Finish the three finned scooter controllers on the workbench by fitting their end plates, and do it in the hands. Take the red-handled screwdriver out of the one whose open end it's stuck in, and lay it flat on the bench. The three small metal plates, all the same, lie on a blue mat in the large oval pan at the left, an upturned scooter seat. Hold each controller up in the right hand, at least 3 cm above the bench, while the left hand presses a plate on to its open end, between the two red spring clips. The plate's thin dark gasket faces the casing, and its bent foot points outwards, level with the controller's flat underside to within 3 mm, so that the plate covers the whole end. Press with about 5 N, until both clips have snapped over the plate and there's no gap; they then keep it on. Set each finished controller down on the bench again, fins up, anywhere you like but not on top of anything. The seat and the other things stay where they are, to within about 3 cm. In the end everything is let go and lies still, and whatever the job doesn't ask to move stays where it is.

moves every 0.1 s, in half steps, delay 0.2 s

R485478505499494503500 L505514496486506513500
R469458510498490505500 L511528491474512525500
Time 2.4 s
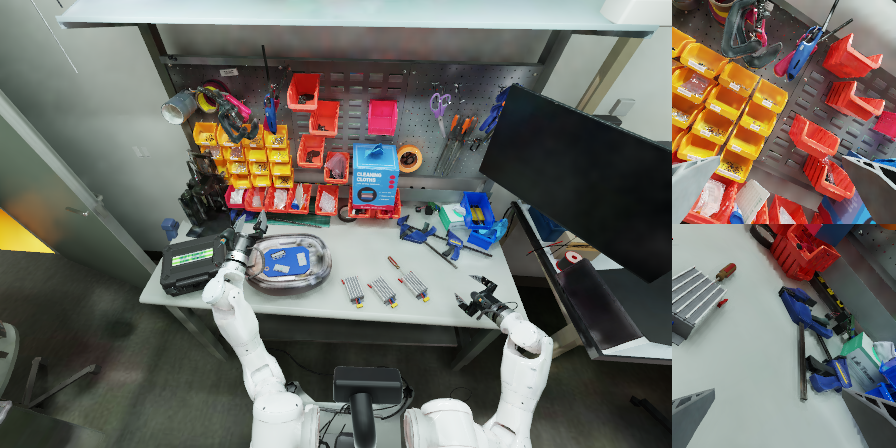C548 R623752394468543585558438553084e617754269 L430687428519485597586454476083e435757311

R454442515495486509500 L510532484465514534500
R443440515491484513500 L513554485454516543500e313372419
R434444519485486516500e543440540 L513562485453516546500e342336425
R429454522479490516500e543432540 L511566486453516546500
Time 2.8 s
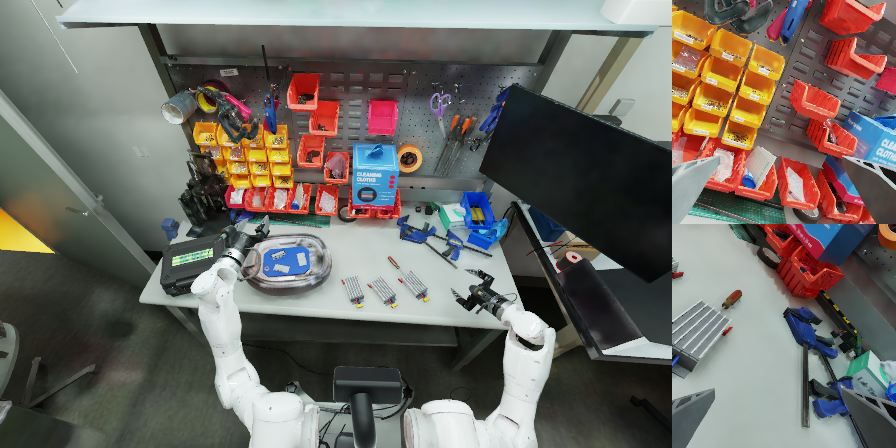C548 R614741397459543580558444560084e621748274 L433692424530511595591467475083e418743304

R427476527470496516500 L509568485452516544500
R425492532465500516500 L501564482454514543500e463302473
R455502521480500509500 L498548486467510528500e483358482
R457520522477506506500 L480562476456510538500e499316478
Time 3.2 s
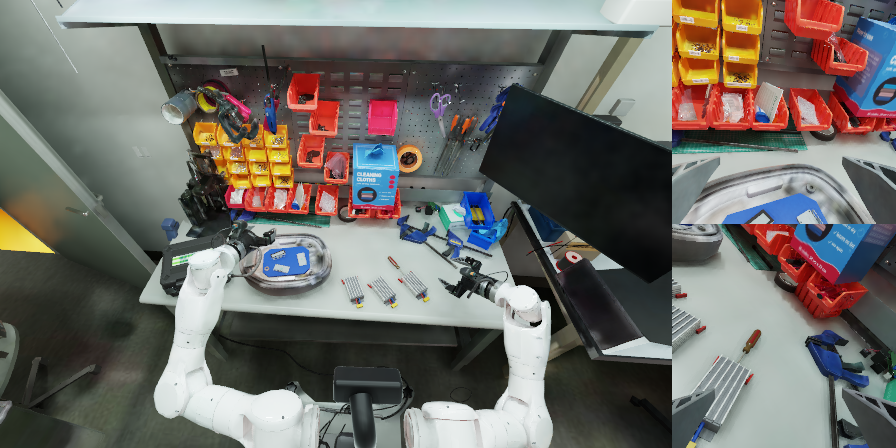C548 R599734402450551569562466570084e627738283 L438702423533543584594485471083e399714297

R473518517480508505500e506474523 L468556477463504530500e503344479
R455522523476508505500e499472540 L462572469449508543500e529296487
R454544530465520505500 L451586461438510557500e570248499
R442562536461522502500 L437598454429512570500e612222519
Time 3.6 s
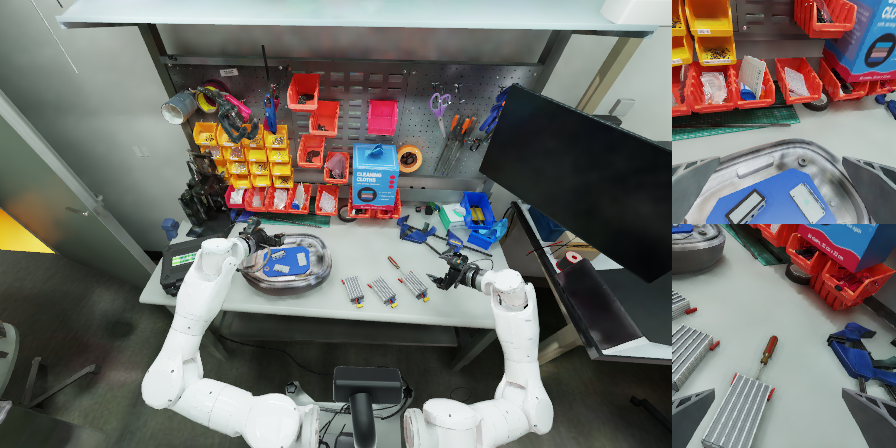C548 R592737406451560564568480571084e627732293 L447707422536556575592491463083e400698300

R446574531463524497500 L402600446422510584500e653216535
R452576529466524494500 L361592443422506598500e690234549
R481596515462530489500e521340521 L332568445429500599500e705274553
R493616510458538486500e501358535 L331538452440496594500e707330557
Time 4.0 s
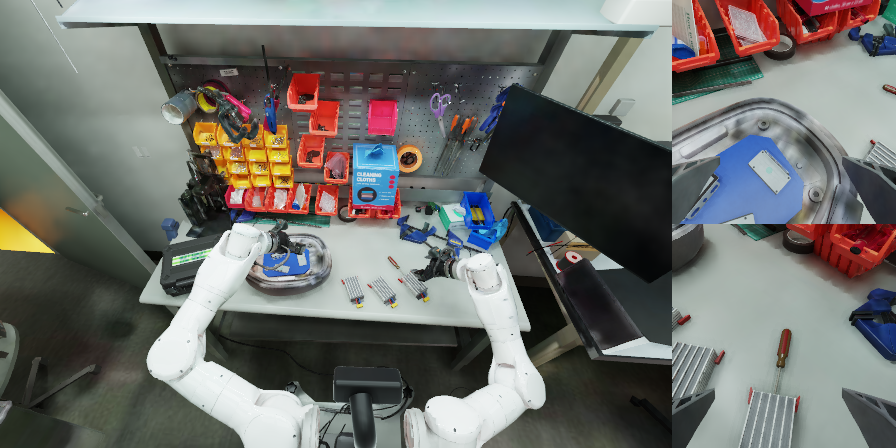C548 R579745414457570557575494565084e626723303 L462727419535581548583496445083e413676309

R516600501466534487500e496396524 L360496470465490567500e648398535
R532574494475526489500e497434512 L422476492489492534500e571458511
R530542493487512491500e499470503 L472490502499496507500
R512514497 L496500500
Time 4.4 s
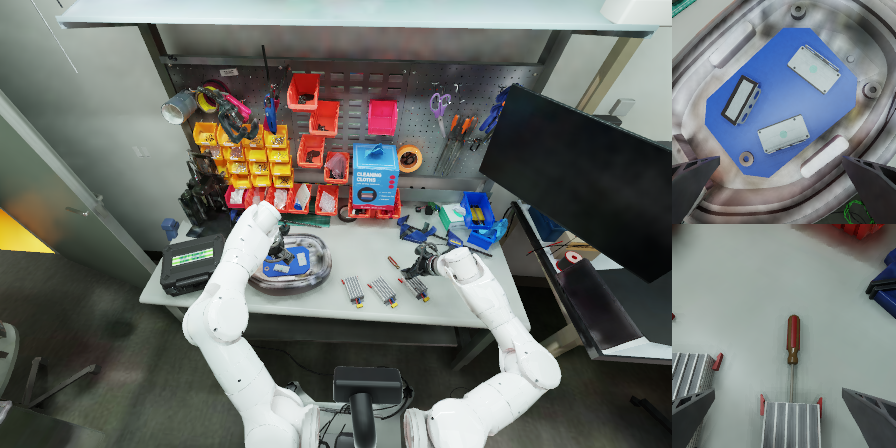C548 R577758415469581549585500553084e627707306 L442731413498597524582516445083e435655317

hold
hold
hold
R490512516501500502482 L502504499496518502478
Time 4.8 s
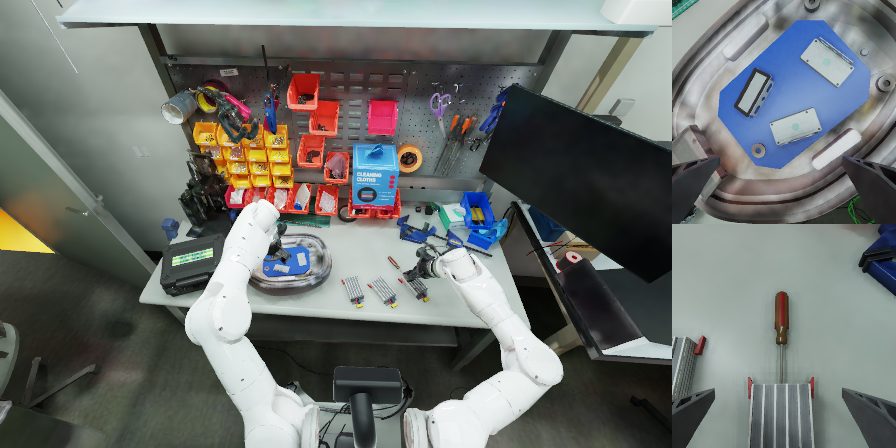C548 R578759415470582548585500553084e627705307 L441731413498597524582516445083e437655317

R482522533503500503482 L502508499493536503478
R472534544503500501474 L496512500490548507460
R471538551503502501483 L496514500488554508460
R467540553503500503478e467500544 L496518500488556508466
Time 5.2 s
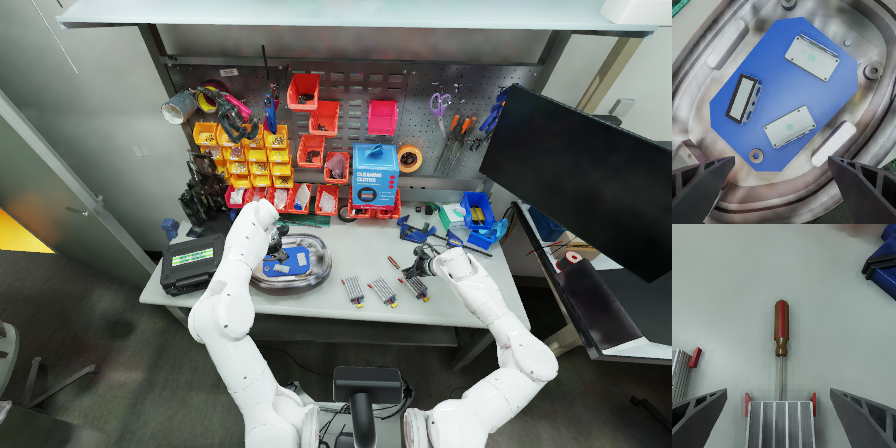C548 R575763421469581550585500553059e624705311 L442733413501598520566514426050e439656319

R469542552502500504485e465498543 L496522502490556507484
R476542544501502502492 L498526501490556507495
R477538537 L501528502488556508500
R486536526 L501530502488558508500
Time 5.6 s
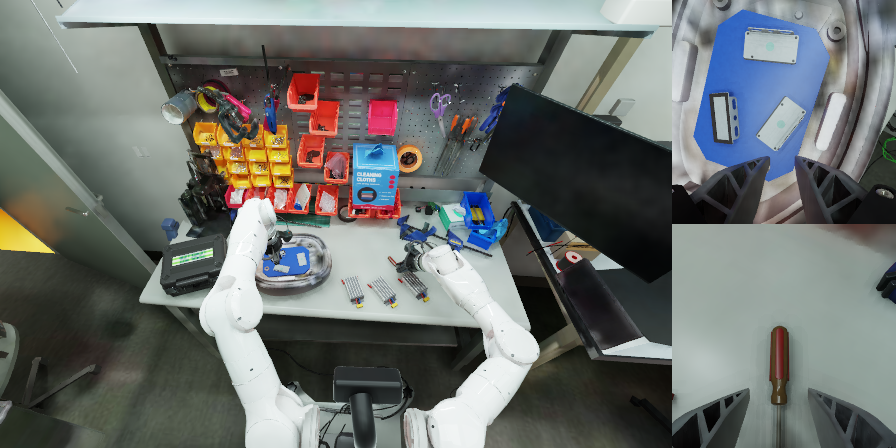C548 R568770431467579552585500553037e618707319 L442737413503599511528510405017e442660325

R488532521 L501534502490558507500
R491526515 L501532502491550504500
R493520510 L501528502491542504500
R498510505e494492505 L501516502495522504500
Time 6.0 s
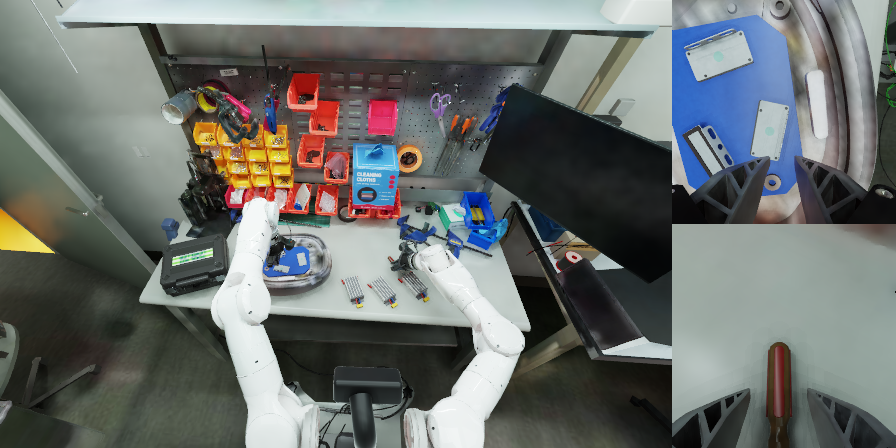C548 R566776436467579552585500552037e613708324 L442743412501600502486502401017e444666331

R500506500e499490503 L501506502
R503500501500500500463
R501500502500500500463
R500500500500500500478
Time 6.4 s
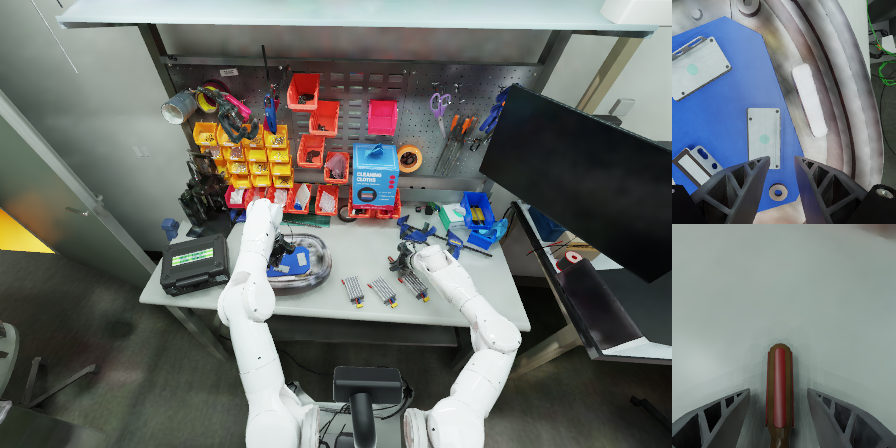C548 R565778437467579552585501553023e612708325 L442746412499600500477500403017e445669333

R498500501502500499486
R498500501500500500486
R500500500500500500486
hold
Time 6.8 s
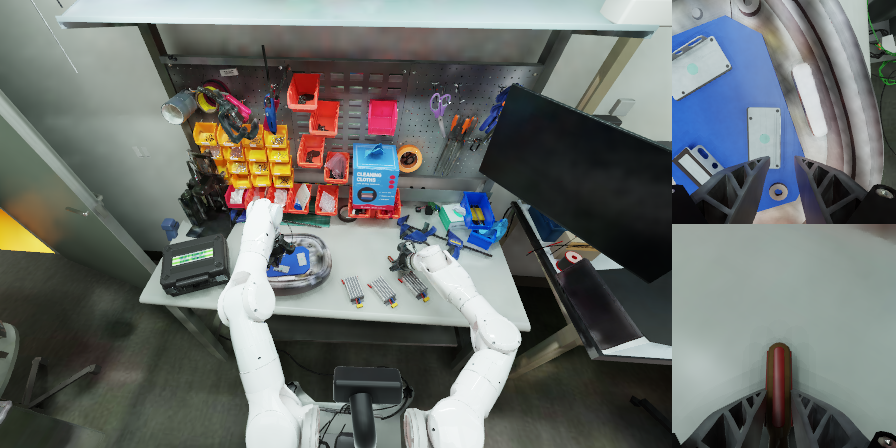C548 R565777437467579552585500553016e612708325 L442746413499600500477500403017e445669333

hold
hold
hold
R493498510
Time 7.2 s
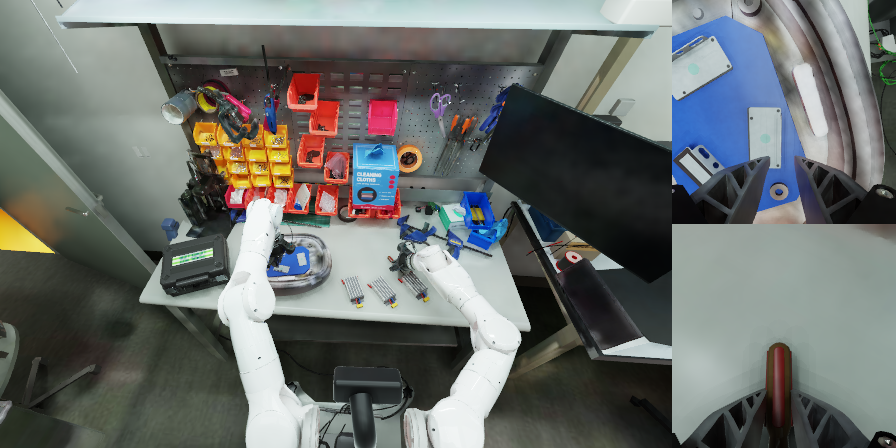C548 R565777437468579552585500553016e611708326 L442746413499600500477500403017e445669333

R488496521
R476496535
R473496546
R468498550
R471498551
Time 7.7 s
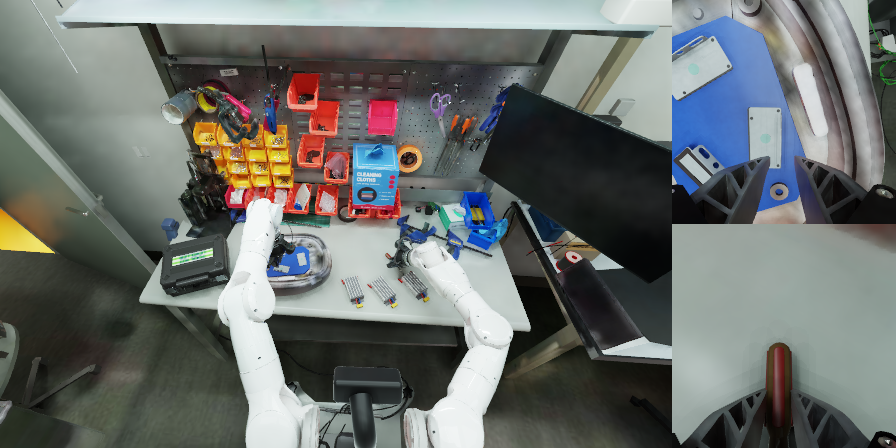C548 R561777443467579552585500553016e605708330 L442746413499600500477500403017e445669333

R478500539500500500508
R487502528
R496504515499500498516
R497506503499500498515
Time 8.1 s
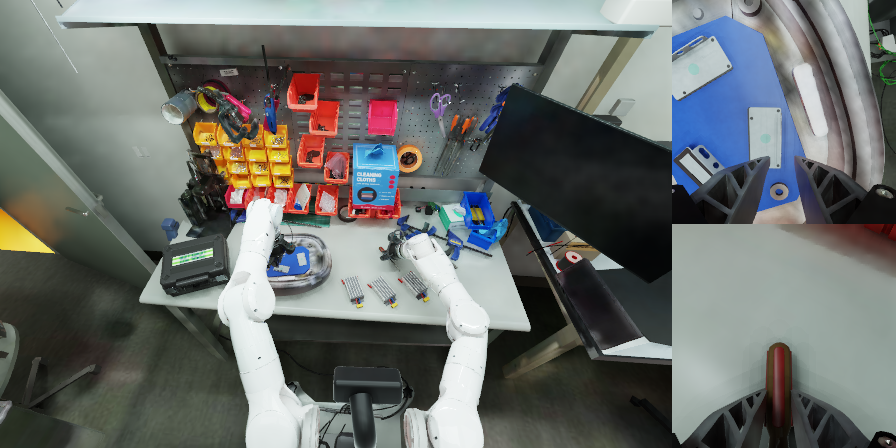C548 R556777451467579552585501553016e595708336 L442746413499600500477500403017e445669333

R502502499500500500512
R501498497
R506478489500500500509
R509460481500500500508
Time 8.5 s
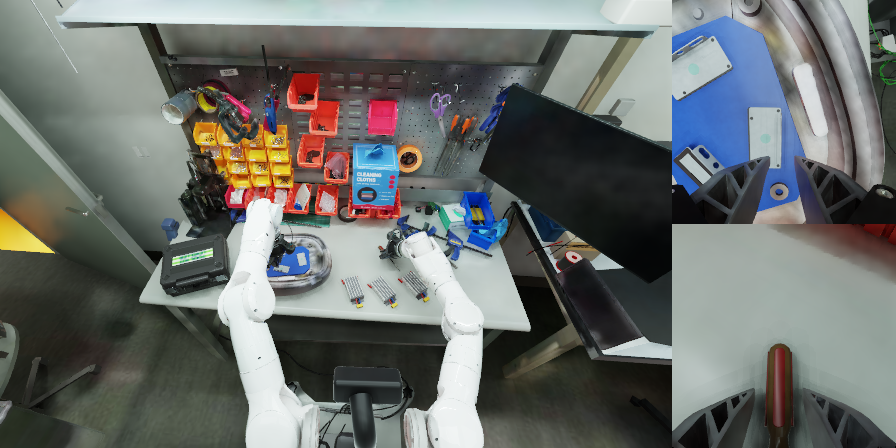C548 R556777452467579552585500553033e594707336 L442746413499600500477500403017e445669333

R526446461500500500525
R536448439500500500521
R551456419500500500534
R553468405497498499525e592476422
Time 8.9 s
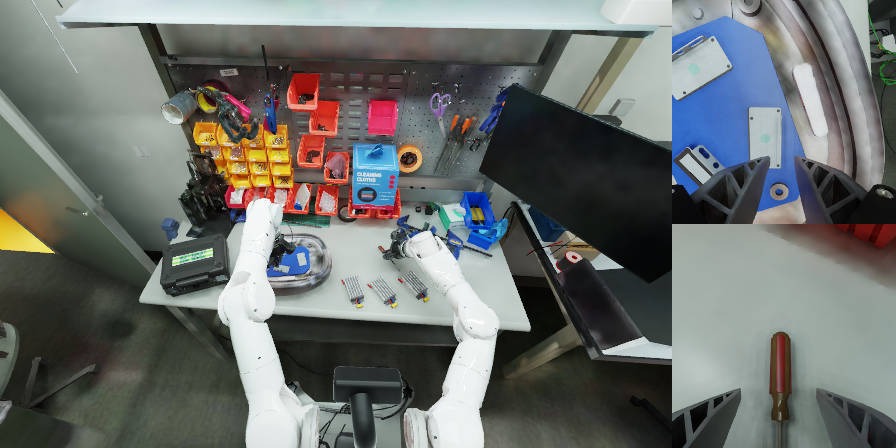C548 R562768444468579552585500552059e604704330 L442746413499600500477500403017e445669333

R560476400497498499513e584478415
R562482396497500497500
R565488393
R562486396497498499500
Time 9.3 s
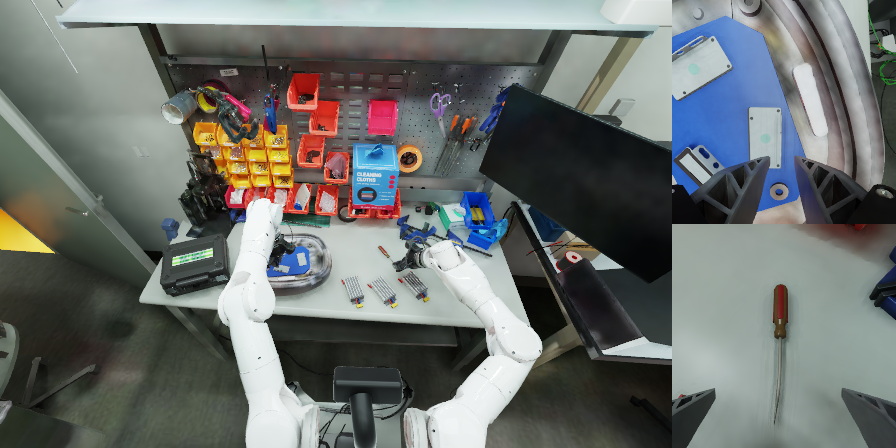C548 R574763423469581550585500552083e622701313 L442746413499600500477500403017e445669333

R557492408
R549494420497500499500
R526498455
R508498488
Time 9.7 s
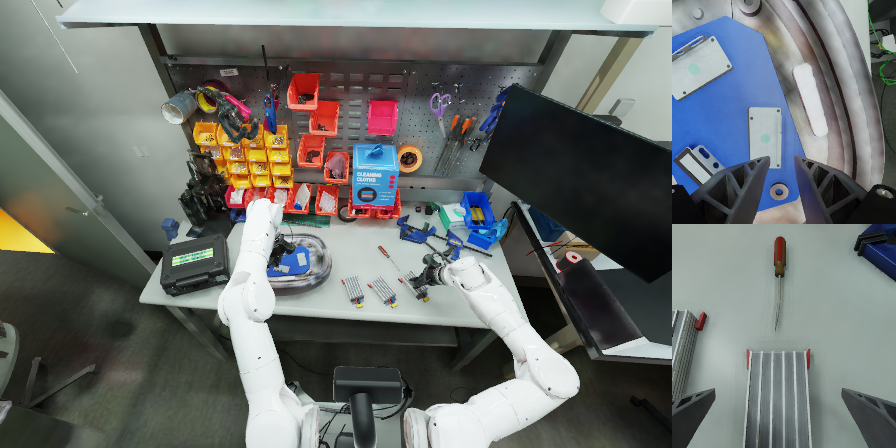C548 R585761404469582549585501553083e631701297 L442746413499600500477500403017e445669333

hold
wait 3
R494528507499500498493 L499522503
R491550513499500498493 L499538503
R493548508 L497538497
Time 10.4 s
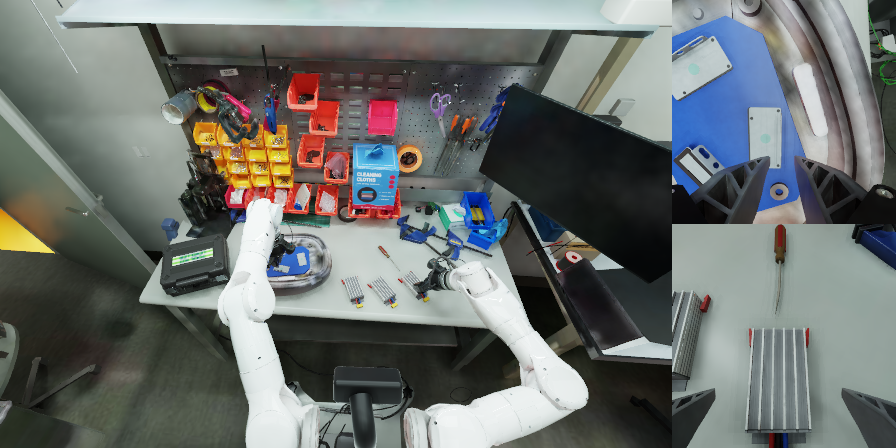C548 R586761404470582549585500553081e633701294 L442746414499600501477501403017e445669333

R493536510 L495530498
R493530514 L497526497
R494530511 L497524497
R496524511 L497520497
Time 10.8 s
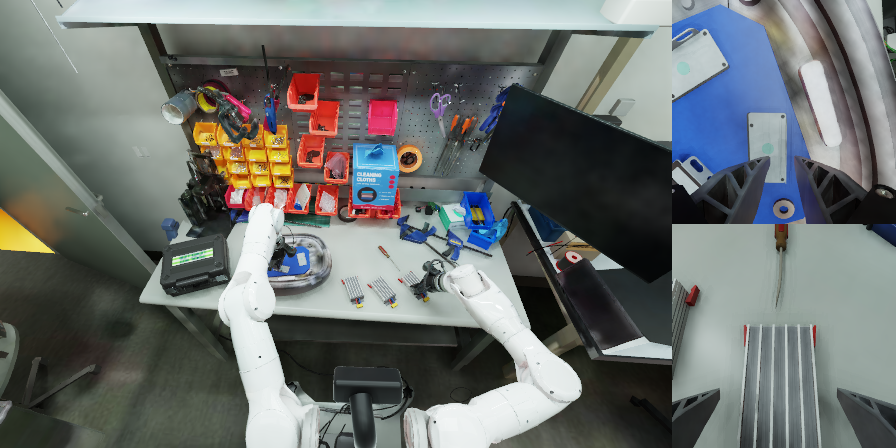C548 R584770406470582548585500553077e632703297 L442753414499600501476500403017e445671334

R498516505 L497512497
R498512505 L496510495
R499512507e497490508 L495510498
R497514508e495488509 L495510498
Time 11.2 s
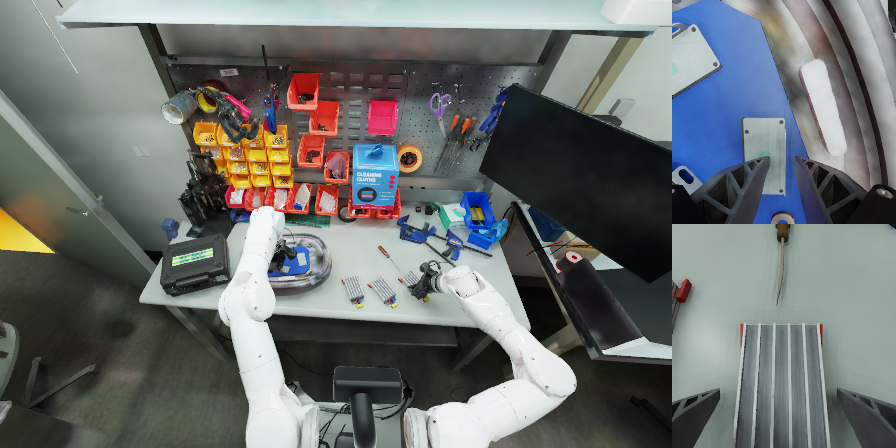C548 R583773407470582548585500553077e631703299 L442756414499600500476500403017e445671334

R499514507 L497510497e510498502
R499514507 L497510497e510496502
R499510507 L495506498
R502506504 L497504499
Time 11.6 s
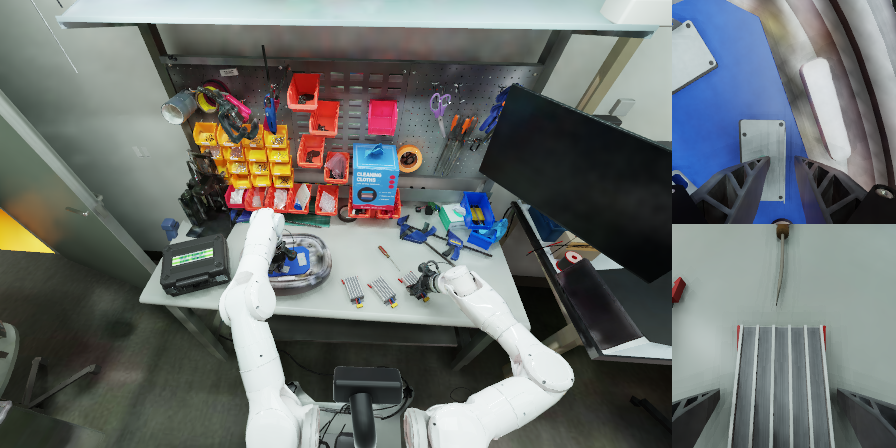C548 R582775409470582548585500553077e630702301 L442758413499600500477500403017e445671334

hold
R503502501500500500460 L499502498499500498483
R501502502500500500460 L499500498499500498483
R501502502500500500460 L499500498500500500495
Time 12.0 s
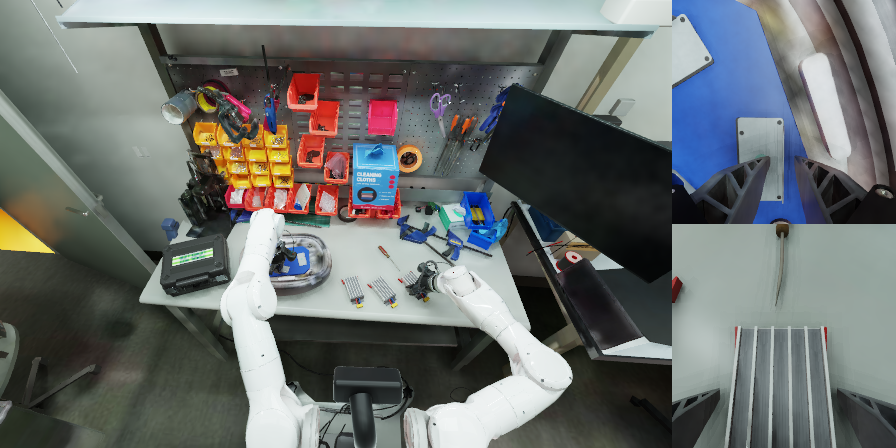C548 R582776409470582548585500553063e630702301 L442758414499600500476500403005e446671334

R500502500500500500460
R502502499500500500460
R502500499500500500460
hold
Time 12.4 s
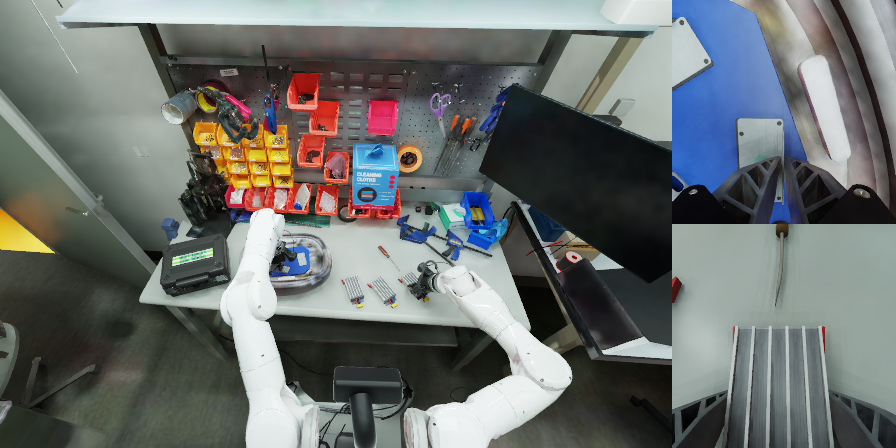C548 R582776409470582548585500553057e630702301 L442758413500600500476500403002e446671334

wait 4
R500488500 L502478499
R500474500 L502456499
R494454501504496500490 L522438499510512493499
R484440503508494503490 L540434497518524487499
R467436500515484504490 L563438484527536483499
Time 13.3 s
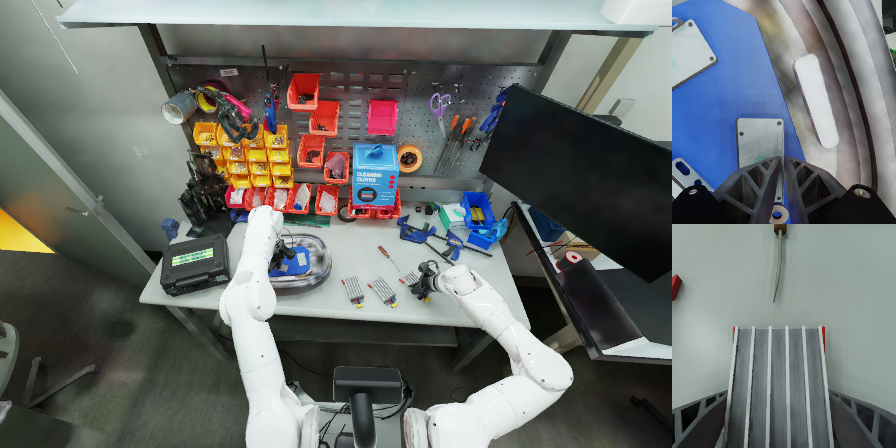C548 R582773408470583548584500554057e630701300 L443751413501600503473503404002e444667330

R454434495520472504490 L580446478534546478499
R440434488524464504490 L590452470537554474499
R435434488529460506490 L590456470539554475499
R433440483529460506490 L591460469537554476499
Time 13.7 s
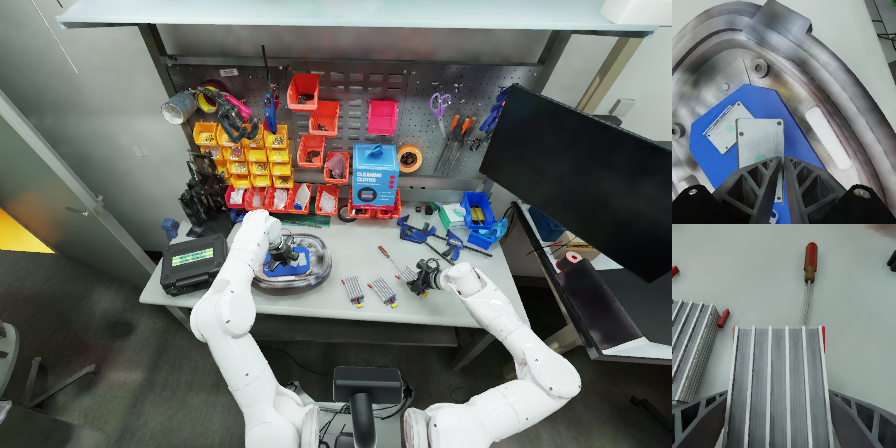C548 R574761407459575551573494568057e631700297 L457739411520595524447531421002e434656316

R435444484528462505490 L591464469537554474499e422526446
R433444484528460505490 L592470471537552474499e420548460
R433444484528460505490 L595470472538554474499
R436446485528460505490 L597474471538554474499
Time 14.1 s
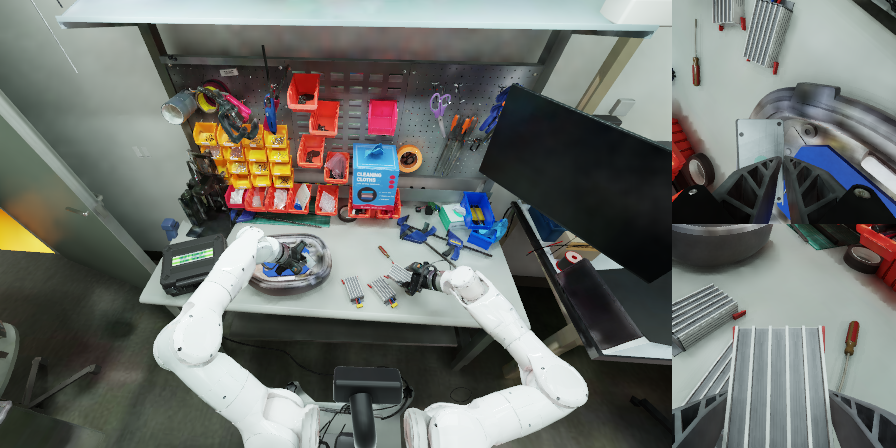C548 R560750403440563550551481584057e633700294 L475732406547581536431559458002e420659304

R433446484528458505490 L590482472538554474499
R434452486528460505490 L592488471538554474499
R434454486529460506490 L590490472537552474499
R441462487525466506490 L589496472536550477499
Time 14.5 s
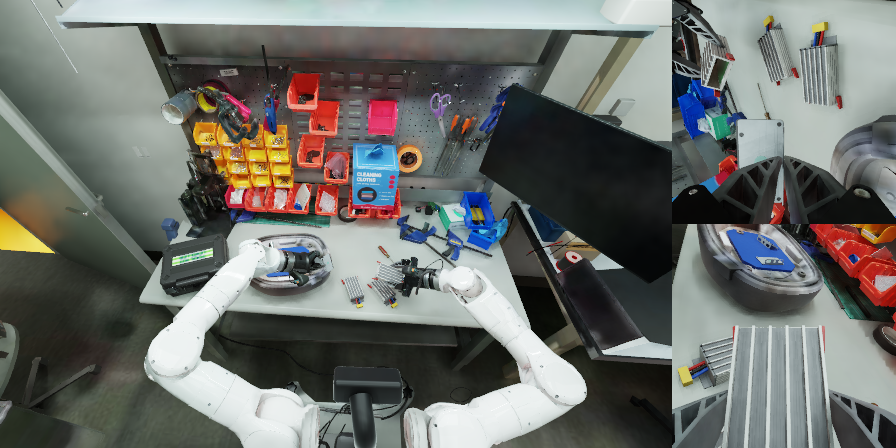C548 R547741400425551542525464590057e632700296 L494727401574558532437577507002e411671304

R450466492520472504490e489510529 L582500478534548478499
R472478495512484501490e493512519 L576508487523536483499
R490484502505496502490 L568516495516524491499
R497488503 L555516501507512497499e521514536
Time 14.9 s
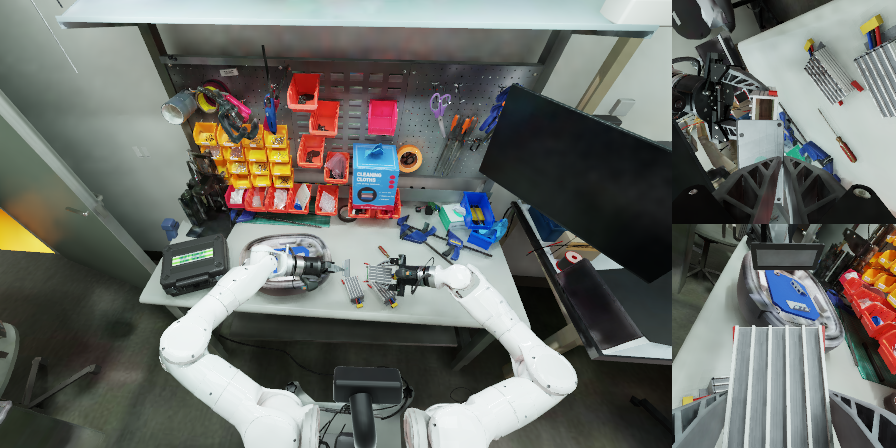C548 R537736397416544532508452588057e630701300 L511727396590540516457579544002e411681313

R498490501 L544516504e515512524
R498490501 L526508504
R496490502 L509502500
R496492502
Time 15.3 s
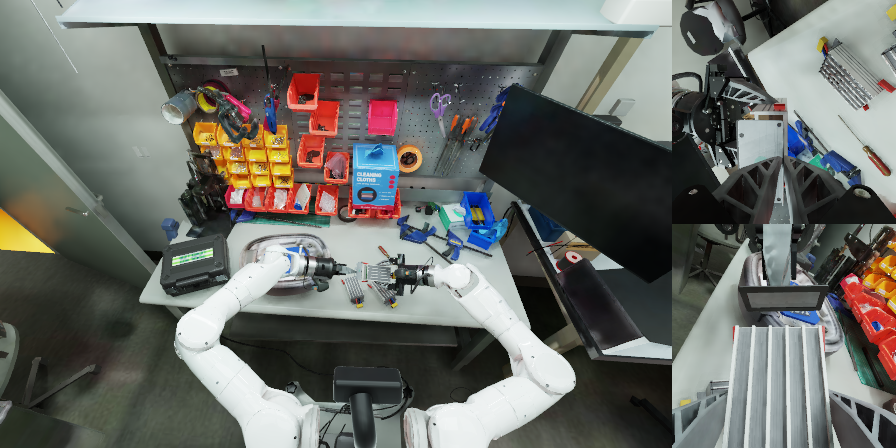C548 R537736397416544532508452587057e630701301 L520730396592538513461578548002e414683319

R498494501
R498496501
hold
hold
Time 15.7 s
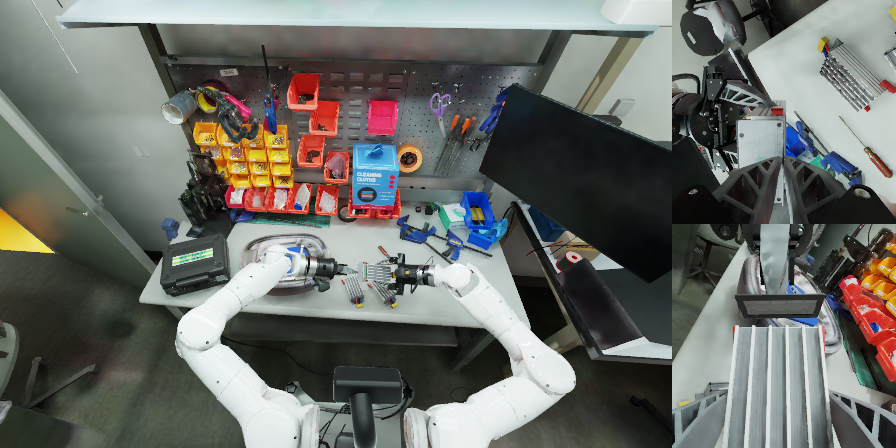C548 R537735397416543532508452587057e630701301 L520730396592538513461578548002e415683319

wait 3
L504504500
L509508500497498499499
L513508500
L515510500
L513508500
L509506500
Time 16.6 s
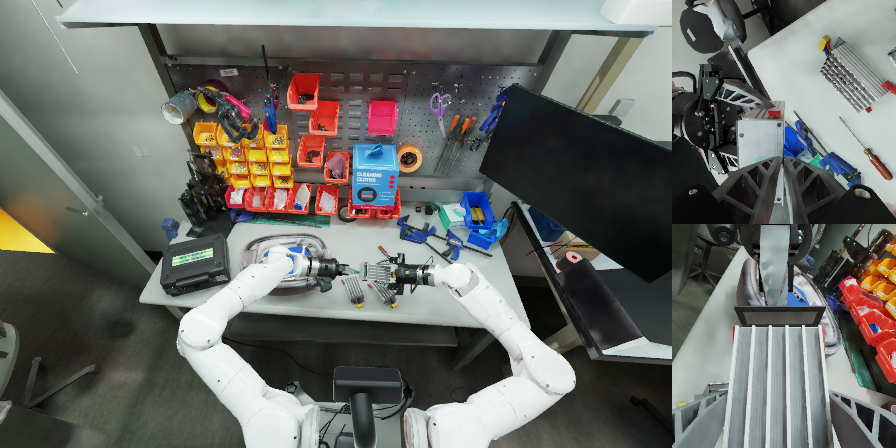C548 R537735397416543532508452587057e630701301 L522731396592538513461579547002e415683320

L507502501
L508504498
L508504498
L508504498
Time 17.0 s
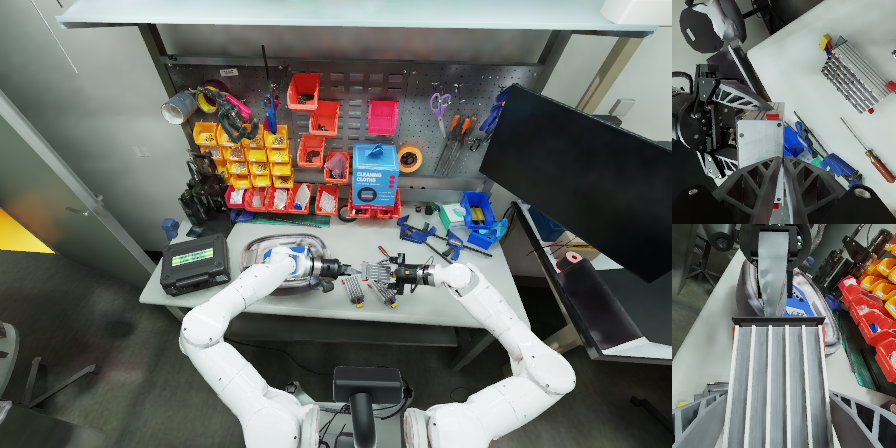C548 R537735398416543532509452587057e630701301 L524732397592537514461579547002e416683321

L508504498
L507504497
L506502499
L506502499
